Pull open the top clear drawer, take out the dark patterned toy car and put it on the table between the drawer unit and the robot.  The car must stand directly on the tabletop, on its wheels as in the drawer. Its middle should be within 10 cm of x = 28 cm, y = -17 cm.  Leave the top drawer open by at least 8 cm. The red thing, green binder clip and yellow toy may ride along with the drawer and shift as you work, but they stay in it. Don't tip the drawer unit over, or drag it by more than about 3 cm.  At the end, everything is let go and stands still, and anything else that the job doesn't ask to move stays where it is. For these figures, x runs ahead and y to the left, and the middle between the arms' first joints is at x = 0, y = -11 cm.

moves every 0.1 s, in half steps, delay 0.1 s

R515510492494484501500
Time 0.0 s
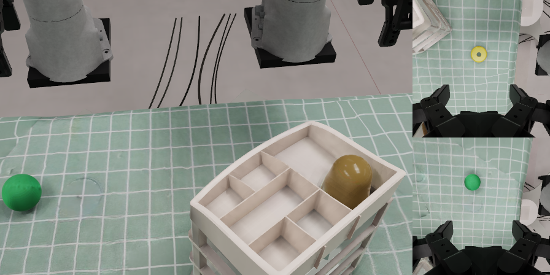C549 R440599375499600503488497599085e425512490 L563601391502600505491495599085e549512505

R530518485490468503500
R543530479485454506500
R548540481485448508500
R548546481485444510500
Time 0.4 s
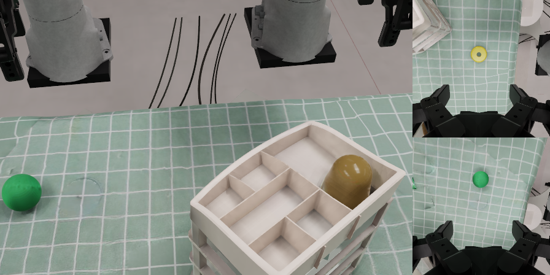C549 R444600372499600497475503597085e424512490 L563601391502600505491495599085e549512505

R544548481485444510500
R543548477485444510500
R543548475485444510500
R543548475485444510500
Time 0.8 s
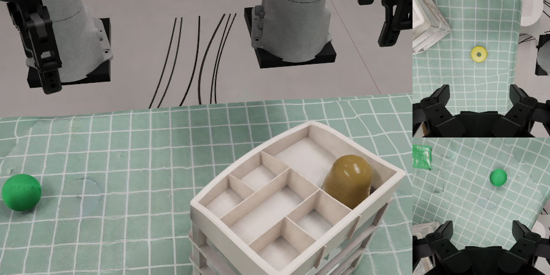C549 R452604368498599487450510586085e422512489 L563601391502600505491495599085e549512505

R545548475485444510500
R547548475485444510500
R547550475485444510500
R549550475485442510500
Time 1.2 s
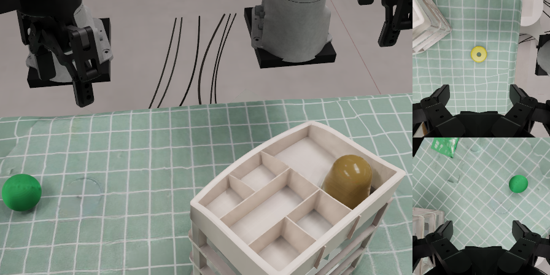C549 R459609365499597476428516568085e421511485 L563601391502600505491495599085e549512505

R549550475485442510500
R549552475485444510500
R549552473485444510500
R549552473487444511500
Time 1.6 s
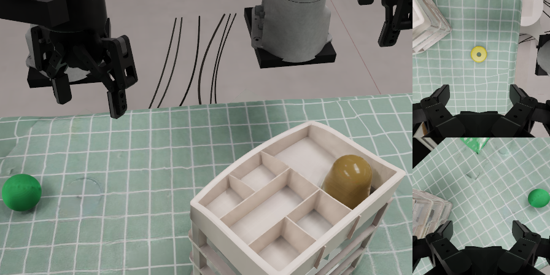C549 R467613361503594467412518544085e421509479 L563601391502600505491495599085e549512505

R549554473487444511500
R551554474487444511500
R553554472487444511500
R553556474487444509500
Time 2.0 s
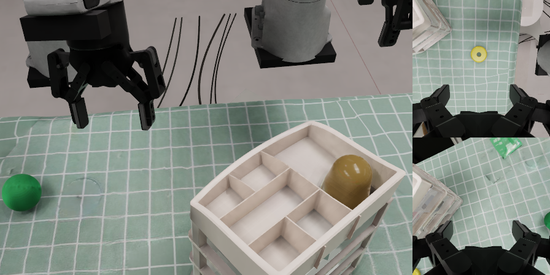C549 R475618357509591460403517516085e424506470 L563601391502600505491495599085e549512505

R555556472485444508500
R556556470485444508500
R556556468485444510500
R558556466487444511500
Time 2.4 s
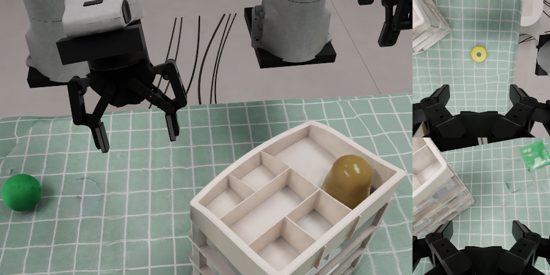C549 R483623354518587455402514488085e428505459 L563601391502600505491495599085e549512505

R561554463485444510500
R557552460487446511500
R552550464487452509500
R542546466489460507500
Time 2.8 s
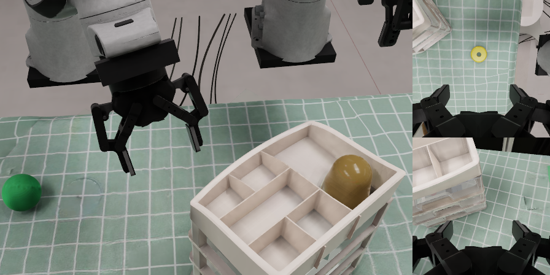C549 R491628350527584453408508461085e433505447 L563601391502600505491495599085e549512505

R529536475493472505500
R525532479495476506500
R522526482495478506500
R520522482494480503500
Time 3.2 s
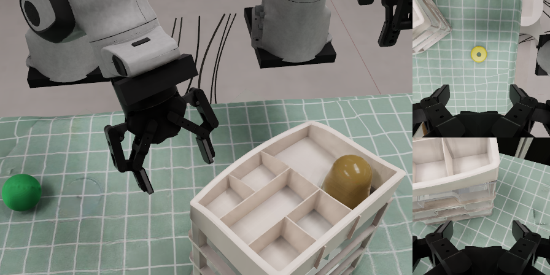C549 R496632348531583454414504449085e437507438 L563601391502600505491495599085e549512505

R518524482494482503500
R518526484496482504500
R518528486496482504500
R520526486496482504500
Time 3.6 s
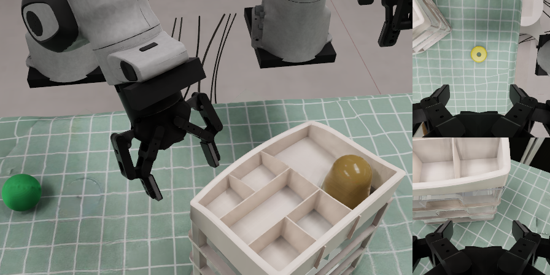C549 R498633346534582454419501442085e439508435 L563601391502600505491495599085e549512505

R515524488498486502500
R511520491498490502500
R505518491500494502500
R503516492
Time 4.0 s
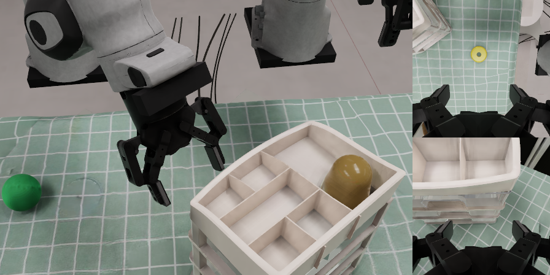C549 R500635345536582455421500438085e440509432 L563601391502600505491495599085e549512505

R503514494
R503514494
R500514496
R502512496
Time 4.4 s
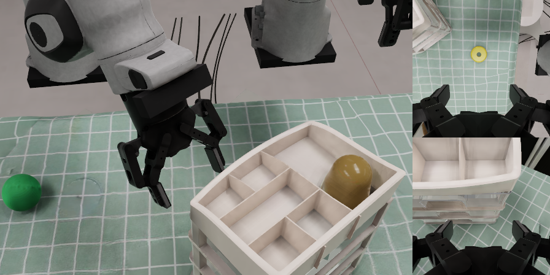C549 R500635345536582455422500438085e440509431 L563601391502600505491495599085e549512505

R502508498
hold
hold
R500494500
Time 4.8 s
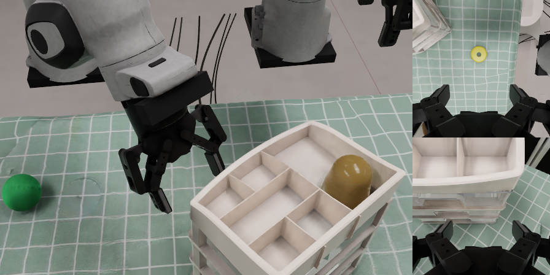C549 R500637344536582456423500437085e441510429 L563601391502600505491495599085e549512505

R500494502
R498494502
R498496502
R498496502
R498496502
R498496502
R498496502
R498496502
R498496502
R498496502
R498496502
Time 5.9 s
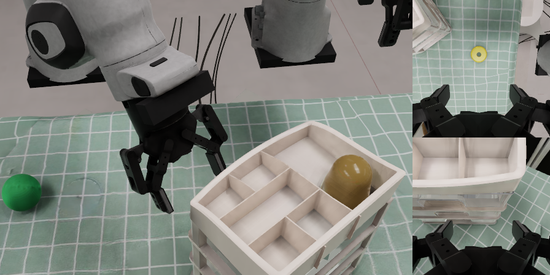C549 R501637344536582456423499436085e441510429 L563601391502600505491495599085e549512505

R498498502
R496500504
R496502504
R496502504
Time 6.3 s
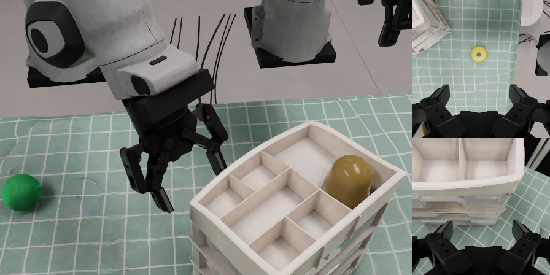C549 R501636344536582455423499437085e441510429 L563601391502600505491495599085e549512505

R496502504
R498502504
R498502504
hold
hold
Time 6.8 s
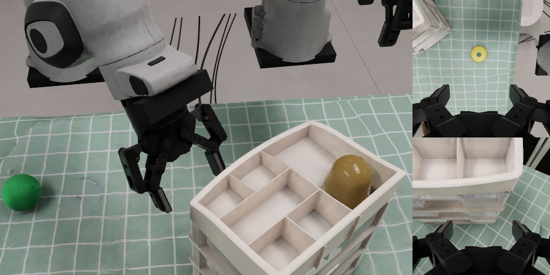C549 R500636344536582455422500437085e441510429 L563601391502600505491495599085e549512505

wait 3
R507500489
R512500479
R513500475
R518500468
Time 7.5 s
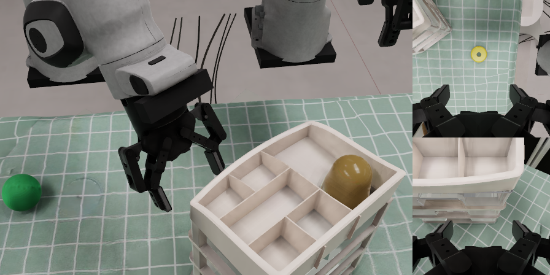C549 R500636344536582456423500437085e441510430 L563601391502600505491495599085e549512505

R520504466
R522508466
R526512469
R526516469
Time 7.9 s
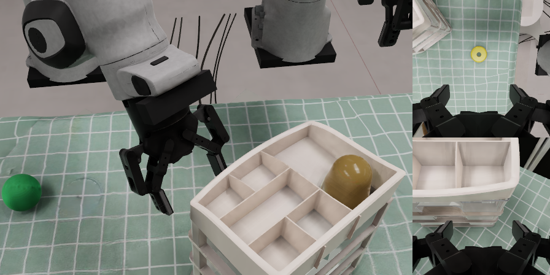C549 R501635342535582455422499437085e440510429 L563601391502600505491495599085e549512505

R526520469
R523520472
R521520474
R517518478
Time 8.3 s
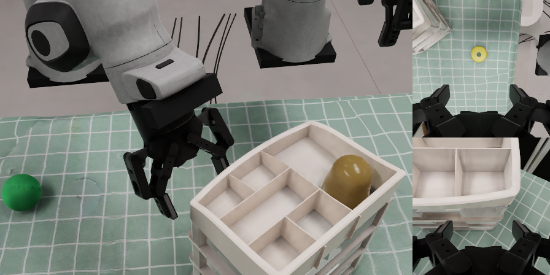C549 R502635340535582455422499437085e441510428 L563601391502600505491495599085e549512505

R516518482
R514516481
R514516483
R514516483
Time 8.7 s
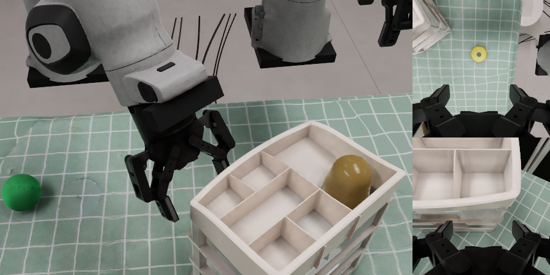C549 R503635340535582455422499437085e441511427 L563601391502600505491495599085e549512505

R512512487
R507508493
R504502498
R502496502
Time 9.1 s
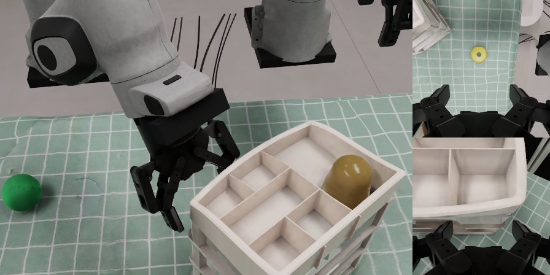C549 R504638337535583456422499437085e443512424 L563601391502600505491495599085e549512505

R500492504
R500492504
R498494504
R495494506
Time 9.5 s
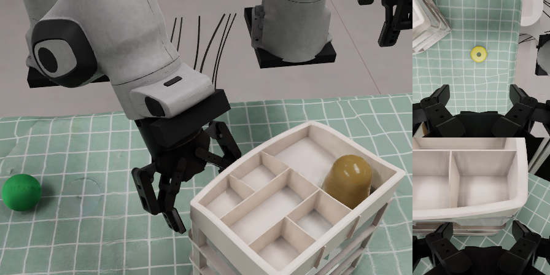C549 R505638337536582456423500437085e443512423 L563601391502600505491495599085e549512505

R495496506
R495496506
R495496506
R495496506
R495496506
R495496506
R496498504
R498498502
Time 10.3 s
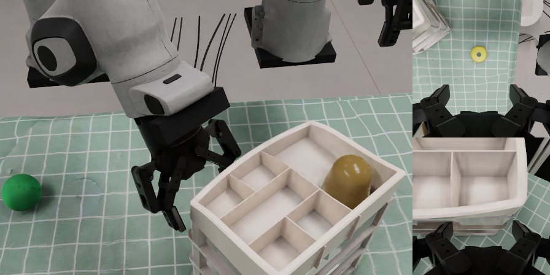C549 R505637338536582456423500437085e443512424 L563601391502600505491495599085e549512505

hold
hold
hold
hold
R500502500500500500466
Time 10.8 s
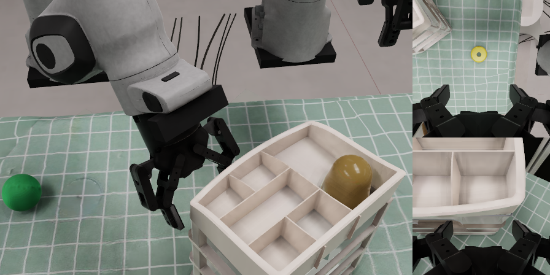C549 R504637338536582455423500437085e442512425 L563601391502600505491495599085e549512505

R500502500500500500466
R500502500500500500467
R502502500500500500483
R502502498500500500485
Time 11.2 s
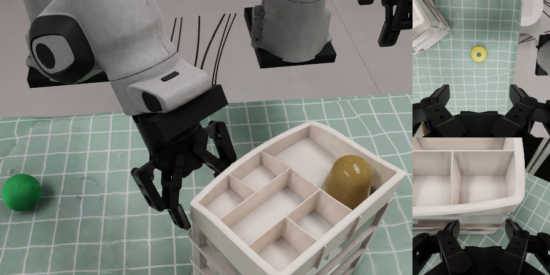C549 R504637338536582455422500437065e443512425 L563601391502600505491495599085e549512505

R502502498500500500485
R500502498500500500485
R500502498
R500502498
R500502498
R500502498
R495502508
R488502515
R474502533
R460502550
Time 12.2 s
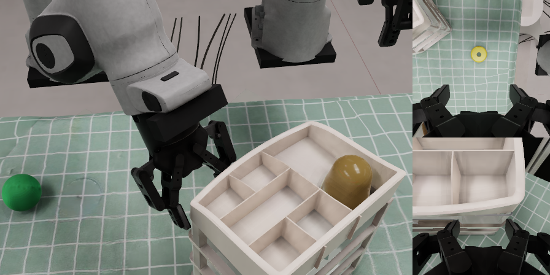C549 R504637338536582455422500437065e442512425 L563601391502600505491495599085e549512505

R442502572
R430502585
R442502572
R444502570
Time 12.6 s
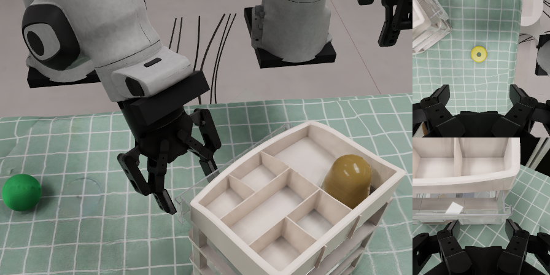C549 R498637345537581455423500437065e441510429 L563601391502600505491495599085e549512505

R448502565
R453502559
R462502548
R467502543
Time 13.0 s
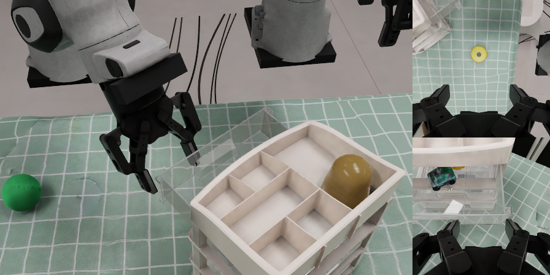C549 R492637353537581455423500437065e437508435 L563601391502600505491495599085e549512505

R472502537
R474502533
R474502531
R477502530
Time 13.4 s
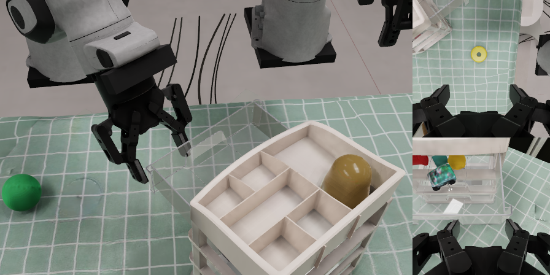C549 R489637357536582455423500437065e435507438 L563601391502600505491495599085e549512505

R479502526
R481502524
R481502526
R481502524
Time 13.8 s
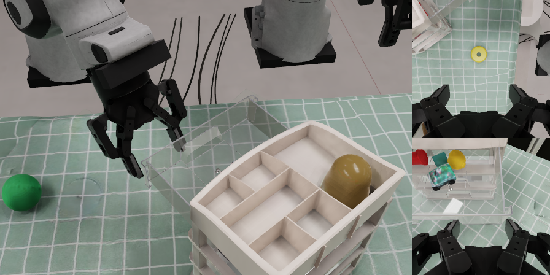C549 R487637359536582455423500437065e434506440 L563601391502600505491495599085e549512505

R483502522
R486502519
R488502515
R490502513
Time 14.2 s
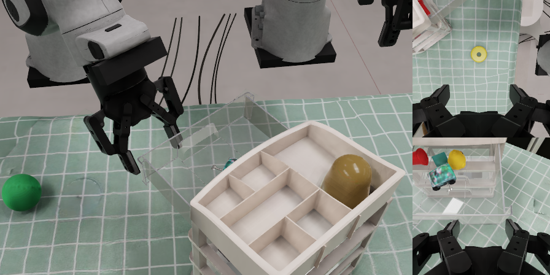C549 R486637360536582455423500437065e434506441 L563601391502600505491495599085e549512505

R491502511
R491502511
R493502509
R495502508
R498500504
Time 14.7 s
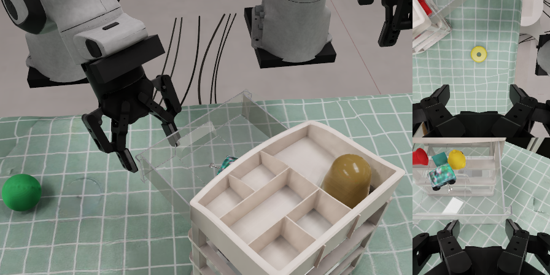C549 R485637361536582455423500437065e433506441 L563601391502600505491495599085e549512505

hold
hold
hold
hold
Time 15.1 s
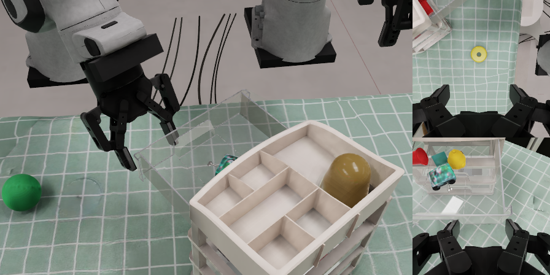C549 R485637362536582455422500437065e433506442 L563601391502600505491495599085e549512505

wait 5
R502500498500500500519
R502500498500500500519
R502500498500500500519
R500500496500500500511
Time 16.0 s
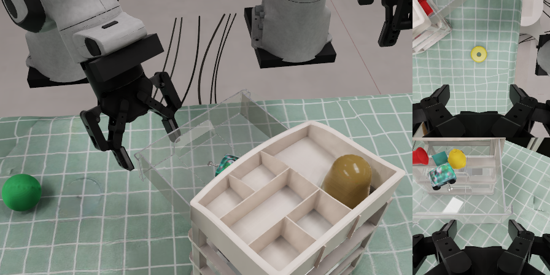C549 R485637362536582455423500437079e433506442 L563601391502600505491495599085e549512505

R498498496
R499498494
R499498494
R499498494
R499498494
R498498496
hold
R486484517511500509500
